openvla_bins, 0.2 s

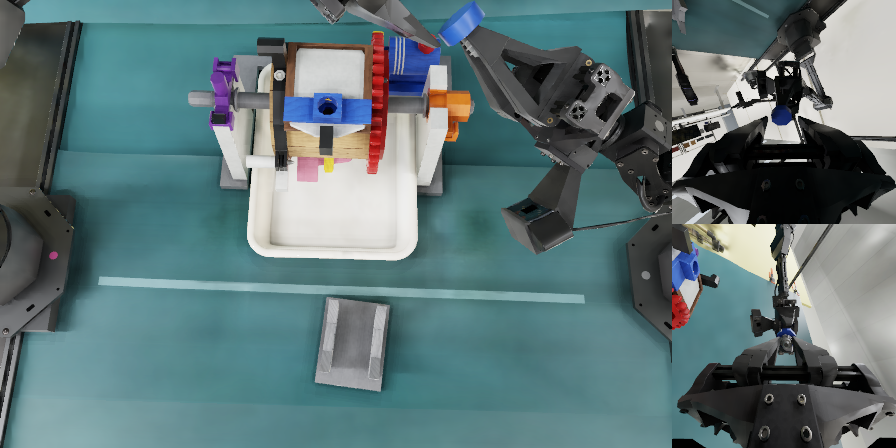R 116 -144 475, -85 -48 -21, 10 26 -96, 19. L 92 -169 464, 70 66 26, 70 -71 -10, 51. Camera 785, -1 -30 -95

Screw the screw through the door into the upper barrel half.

128 128 128 128 128 128 21 131 131 128 128 128 128 192
